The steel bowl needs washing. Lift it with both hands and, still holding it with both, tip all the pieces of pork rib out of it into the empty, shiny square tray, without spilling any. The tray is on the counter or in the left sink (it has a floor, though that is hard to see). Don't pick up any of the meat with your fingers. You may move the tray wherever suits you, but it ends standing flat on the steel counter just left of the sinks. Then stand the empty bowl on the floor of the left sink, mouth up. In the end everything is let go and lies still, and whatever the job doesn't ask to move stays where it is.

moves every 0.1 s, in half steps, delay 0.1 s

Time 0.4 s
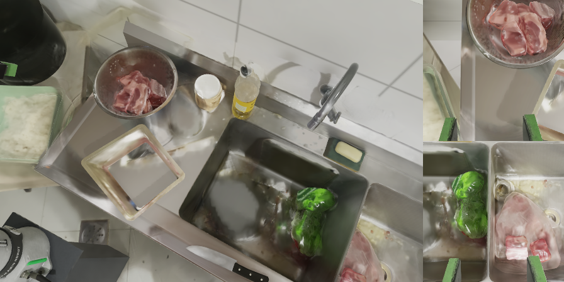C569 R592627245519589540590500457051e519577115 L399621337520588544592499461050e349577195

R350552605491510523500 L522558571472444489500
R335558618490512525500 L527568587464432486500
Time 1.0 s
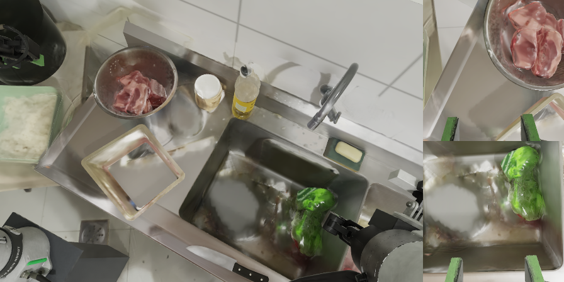C569 R556641267509594532587509451051e527564130 L403638351510595530598486513050e365559217

R322560640486514530500 L539580616456418480500
R322560640485514531500 L541580615458418478500
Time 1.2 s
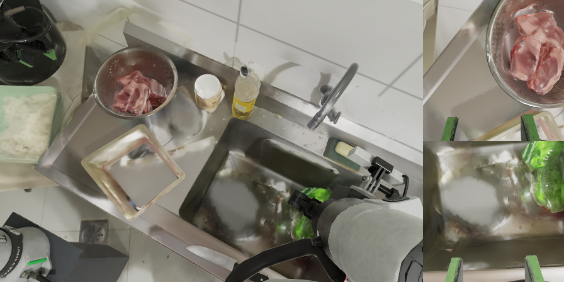C569 R543645275504596529585512448051e529558141 L405644358509597522592484535050e370554231

R319560639485514531500 L541578612458416478500
R318562641486514533500 L541578609458416478500
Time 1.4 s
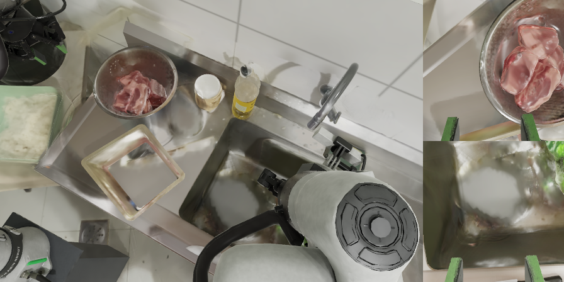C569 R531650284500597525583515446051e532554153 L407650366510598515582484555050e373552244

R315562641486514533500 L542576607458416478500
R323564644486514533500 L543576605458418478500
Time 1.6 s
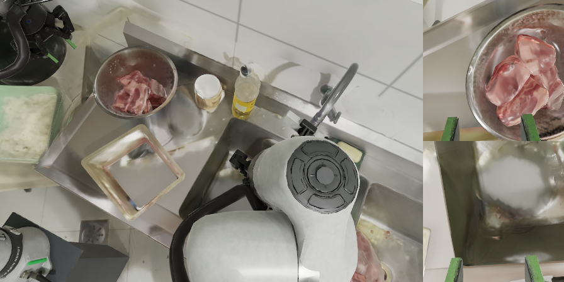C569 R517655293493597523580519443051e535553167 L409657372512599507568487572050e375552257

R334566648486514530500 L543576605456418477500
R352572656487514525500 L543576605456418477500
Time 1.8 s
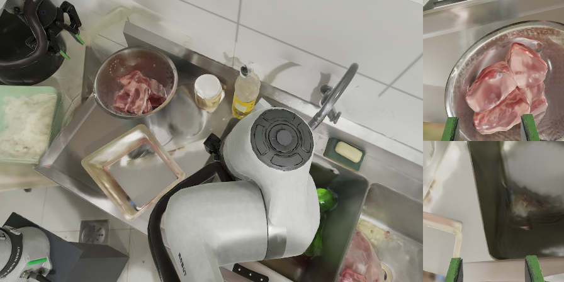C569 R504659301486597519577523441051e538553181 L411663379516599500551491586050e376554269

R361578664487514525500 L543578608456416477500
R369584670487512525500 L540578608458416478500
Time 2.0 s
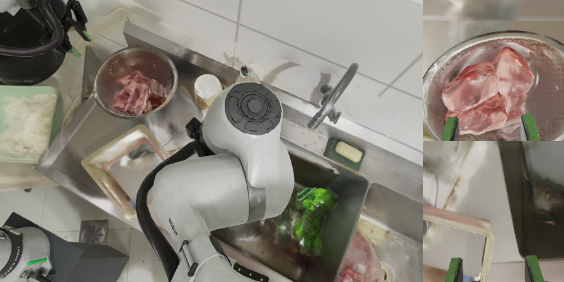C569 R497663309483597518575524439051e541556192 L413667384520598496536497593050e377557278

R376588678488512523500 L540578608458418478500
R384590678489512520500 L538572602459422480500
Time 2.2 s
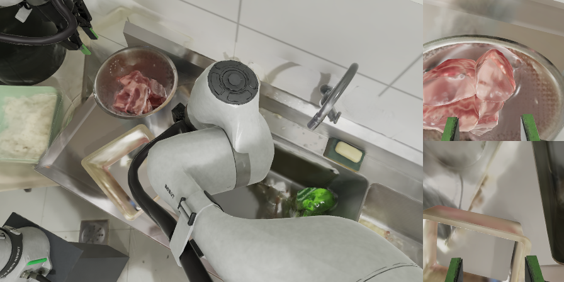C569 R485670322476596514571528436051e544564211 L416675392528596490510507599050e377563291

R390590676489512518500 L537566598462428480500
R405578656489512515500 L533552585467438483500
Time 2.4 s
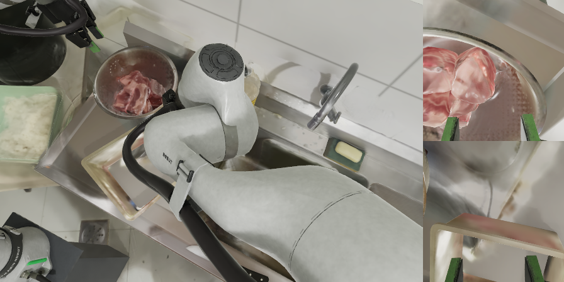C569 R477677333471595512568530434051e543575224 L418682398534593487492517598050e378568299

R417566640491510511500 L529542573471448485500
R441544609494508508500 L524524556478462487500
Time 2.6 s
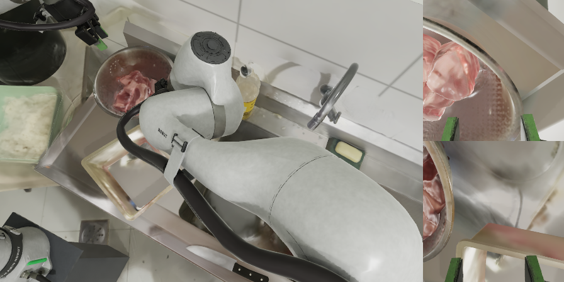C569 R472682341468594511567531432051e541583232 L419685402538592486482522596050e378572304

R460526582495508504500 L520512541485472489500
R478510554498506501500 L513500528491482492500
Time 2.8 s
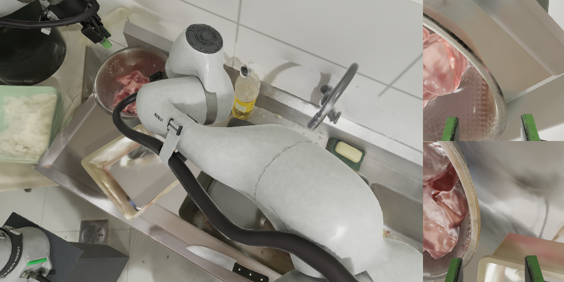C569 R466687349464593509565532431051e537593239 L420689407542590485472528592050e378577309

R492498533499506498500 L512492516495488494500
R500492518499506496500 L509488511496494495500
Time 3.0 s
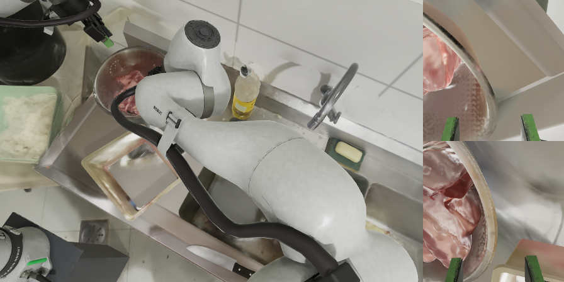C569 R465688351463593509564532430051e536597241 L420689408542589486470529591050e378578310

R503490510500504494500 L509486508496496495500
R504492507500504494500 L508488506496496495500
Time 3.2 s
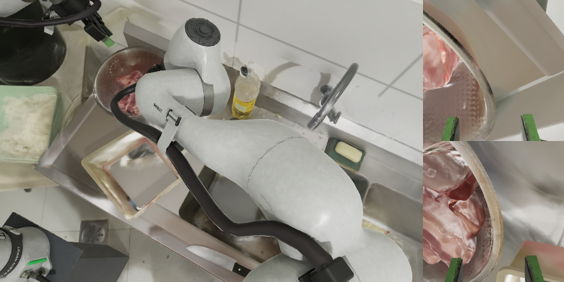C569 R464688353463592509564532430051e536598241 L421689408543589486470529591050e378578310

R502494506500504494500 L508490506496496495500
R501496504499504496500 L505492506497496497500
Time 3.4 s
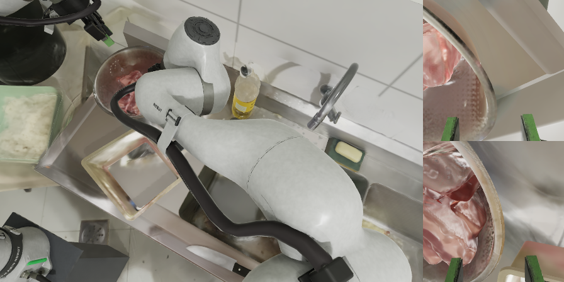C569 R465688353464593509564532430051e536598241 L421688408543589485469530590050e378578310

L504498505
L503502503
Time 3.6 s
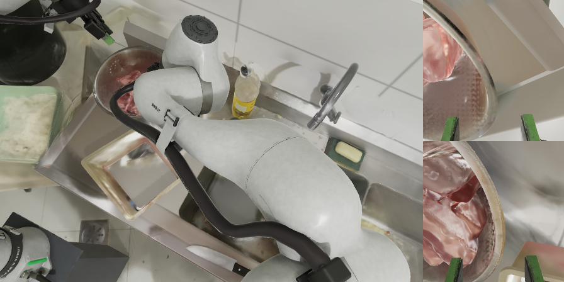C569 R465687353465593509563531429051e535598241 L421687409544588485468531590050e378578310

L501502502
hold
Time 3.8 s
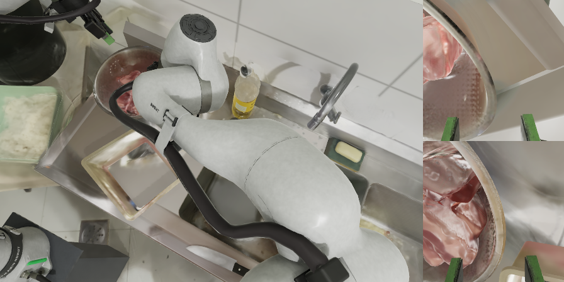C569 R465687353465593509563531429051e535598241 L421688409544588485468531590050e378578310

hold
hold
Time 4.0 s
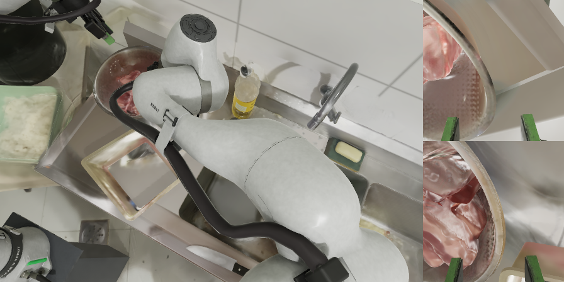C569 R465687353466593509563531429051e535598241 L421688409545588485468531590050e378578311

hold
hold
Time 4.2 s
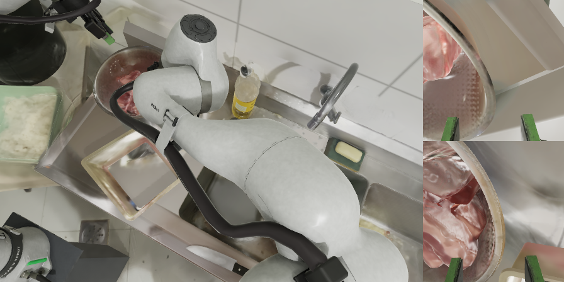C569 R465687353465593509563530429051e535599241 L421688409545588485468531590050e378578311

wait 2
R500500497 L503502497
R502504499 L506506498
R503510497 L512516495
R506516498 L516526494
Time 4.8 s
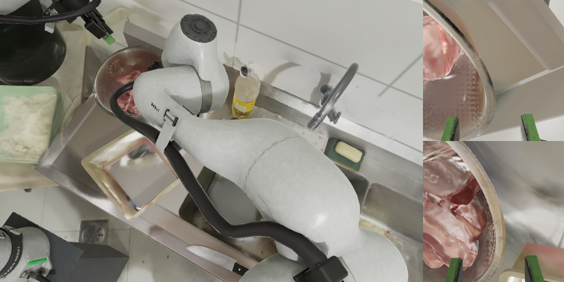C569 R465687353465593509563530429051e535599241 L422688409545588485468531590050e378578311

R506526498 L525542492
R507536499 L530552492
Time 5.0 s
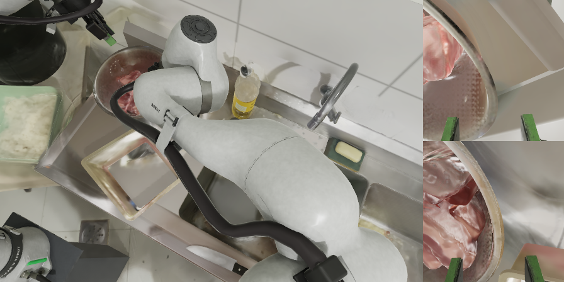C569 R465688353465593509563530428051e535599241 L423689408545588484469532590050e378579311

R504546502 L533560493
R498554504 L535564491
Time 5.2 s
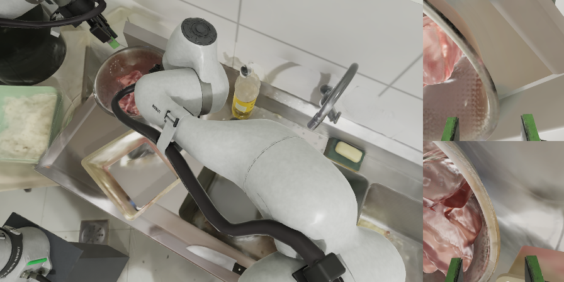C569 R465691353466594508563530428051e535600242 L425692408545588484469532589050e379580312

R490562506 L533562490
R481568508 L534560487
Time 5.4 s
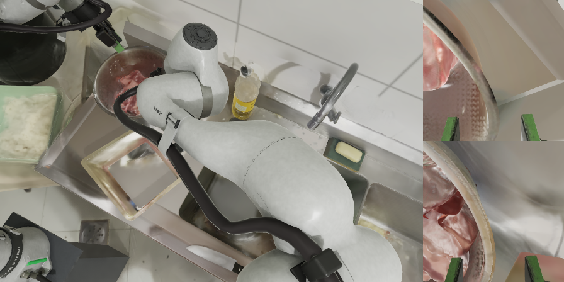C569 R465694353465594508563529428051e535602243 L427697407544588484469532589050e380582313

R478564511 L529552488
R476560515 L526546488
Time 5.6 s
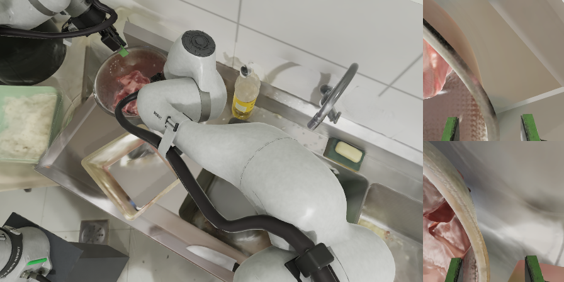C569 R464701352466594508563529428051e534605244 L430702407544588484468532589050e382584315

R482544516 L519532492
R487530516 L515524493
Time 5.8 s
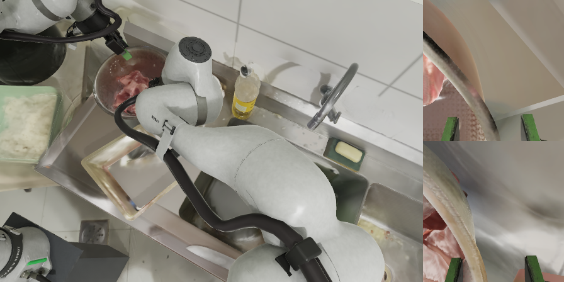C569 R462705353466594508563529428051e532608245 L432705406544588484468532589050e382585316

R495514515 L508514493
R500504513 L505508496
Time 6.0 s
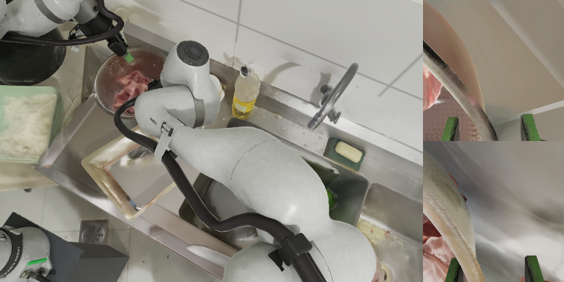C569 R461707353465593508563529428051e532610245 L432706406544588484468533589050e383586316

R502498511 L505504496
R502498509 L503504495
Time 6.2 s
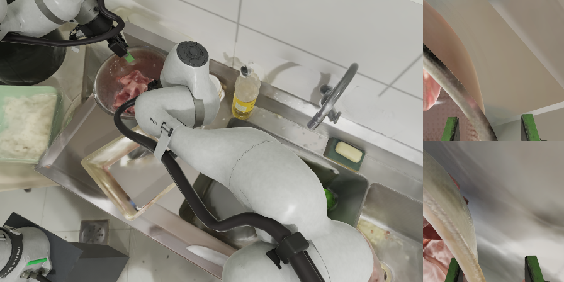C569 R461707354465593508563529428051e532611245 L432706406544588484468533589050e383586316

R502498506504498499460 L503504495504500499460
R501500504504498499460 L503504495504500499460
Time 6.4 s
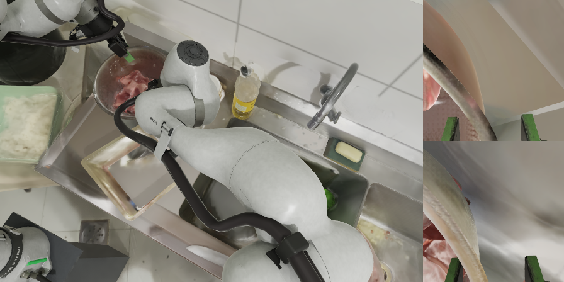C569 R461707354465593508562530428049e531611245 L432706406544588484468532589048e383586316

R501500504504498499460 L503504495504502499460
R501500502503498500470 L500500494502502499470
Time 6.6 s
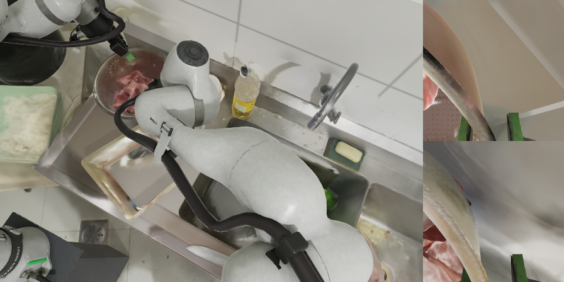C569 R461707355465593510562530428013e531611245 L433707406544588485468532589014e383586316

R502502499500498500487 L499498496502502499486
R506504495499498498492 L493496501502502499492
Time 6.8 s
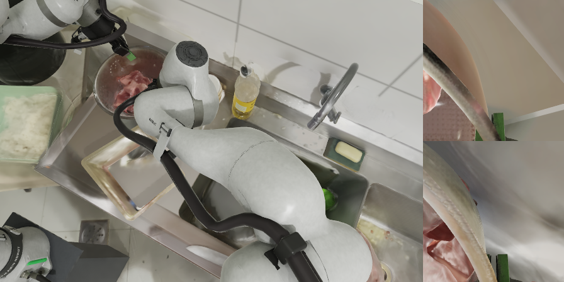C569 R461706355465593511562531428006e531611245 L434707405545588484468532589006e383586316

R505506490 L490496503503500500495
R505506490 L493496504
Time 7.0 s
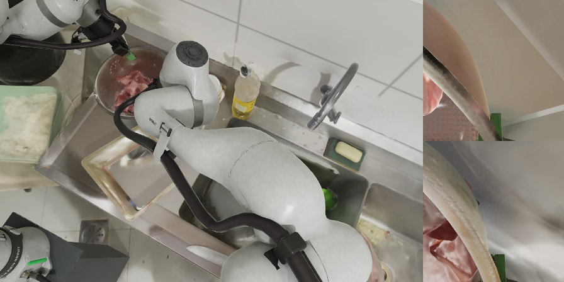C569 R461706356465593511562532429004e531611245 L434707405545588484469532590004e383586316

R503506492 L493496504
R503506492 L493496504
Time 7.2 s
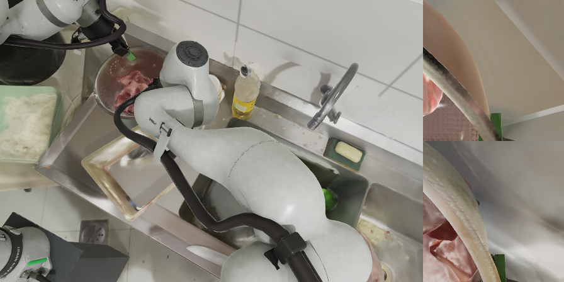C569 R461706356465593511563532429004e531611245 L434707405545588484469532590004e383586316

R502504490 L494496505
R502504490 L494496505
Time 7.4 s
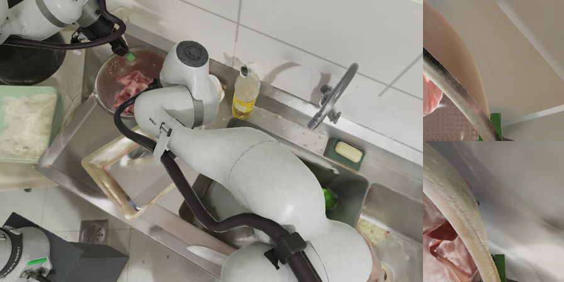C569 R461706356465593511563532429004e531611245 L433707405545588484469532590004e383586316

R502504490 L494496505
R502504490 L494496505
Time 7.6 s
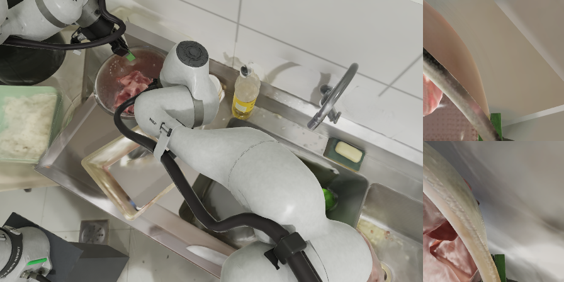C569 R461706356465593511563532429004e531611245 L433707405545588485469532590004e383585316

R502504490 L494496505
R502504490 L495496507
